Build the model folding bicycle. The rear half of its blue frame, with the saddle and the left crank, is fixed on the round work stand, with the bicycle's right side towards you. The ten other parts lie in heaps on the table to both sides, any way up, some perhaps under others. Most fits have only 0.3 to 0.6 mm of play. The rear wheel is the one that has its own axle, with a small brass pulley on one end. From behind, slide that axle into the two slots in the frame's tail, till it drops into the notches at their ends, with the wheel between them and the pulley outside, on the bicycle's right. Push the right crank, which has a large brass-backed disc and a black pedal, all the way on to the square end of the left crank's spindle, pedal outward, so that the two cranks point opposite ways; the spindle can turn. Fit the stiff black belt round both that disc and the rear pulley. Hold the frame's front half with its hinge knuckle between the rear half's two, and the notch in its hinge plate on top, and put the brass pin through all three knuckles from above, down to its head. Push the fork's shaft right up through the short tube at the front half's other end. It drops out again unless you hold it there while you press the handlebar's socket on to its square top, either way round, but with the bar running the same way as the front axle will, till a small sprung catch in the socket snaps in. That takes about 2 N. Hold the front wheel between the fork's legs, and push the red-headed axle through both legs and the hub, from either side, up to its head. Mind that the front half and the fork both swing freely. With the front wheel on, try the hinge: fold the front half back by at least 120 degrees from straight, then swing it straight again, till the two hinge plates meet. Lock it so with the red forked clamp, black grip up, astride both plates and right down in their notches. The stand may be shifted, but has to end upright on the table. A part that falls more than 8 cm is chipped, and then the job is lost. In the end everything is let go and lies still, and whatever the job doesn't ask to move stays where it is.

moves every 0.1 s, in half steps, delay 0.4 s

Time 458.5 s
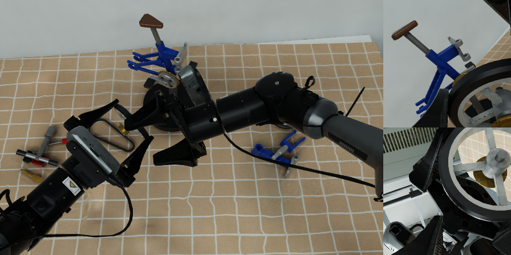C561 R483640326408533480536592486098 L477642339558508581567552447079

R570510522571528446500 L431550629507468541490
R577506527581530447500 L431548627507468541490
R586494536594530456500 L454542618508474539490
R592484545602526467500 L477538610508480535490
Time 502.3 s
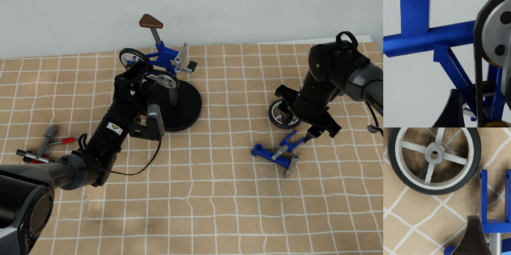C561 R560681352499600492571496430049 L480661376538500592507600497062

R502518502500500496500
R502520500
R502522498498500496500
R504524498
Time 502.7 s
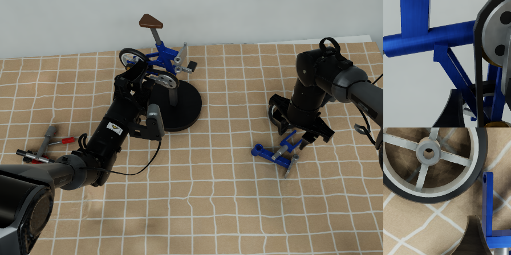C561 R559687351502599487572489432049 L480661376538500592507600497062

R504522496
R502516498
R504512498
R502508498
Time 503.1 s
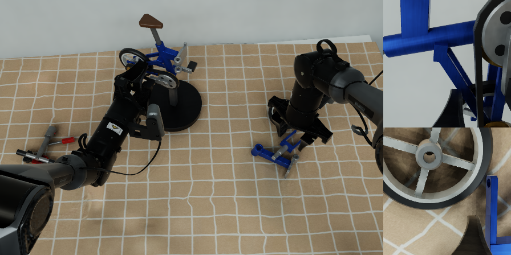C561 R559689351503599486572489432049 L480661376538500592507600497062

R504508498
R504508498
R502508498
R502506498
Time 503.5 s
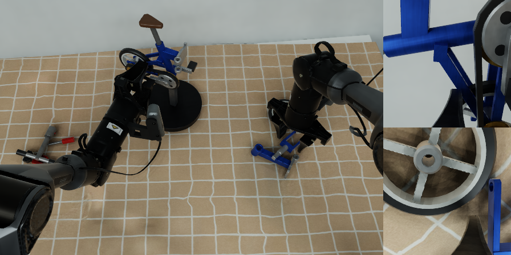C561 R559690351503599486572488432049 L480661376538500592507600497062

R500504498
hold
hold
hold
hold
